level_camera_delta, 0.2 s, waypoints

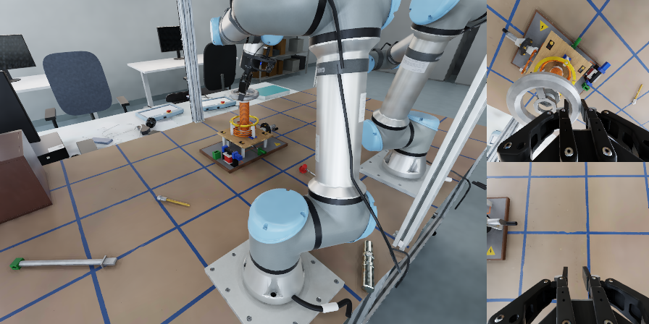R 411 422 1193, -17 97 20, 76 0 65, 29. L -10 305 974, -25 97 6, -21 1 -98, 24. Camera 579, -1 54 84, 100 1 0

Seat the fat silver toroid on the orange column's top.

R500500500500500500499 L500508499499500500476
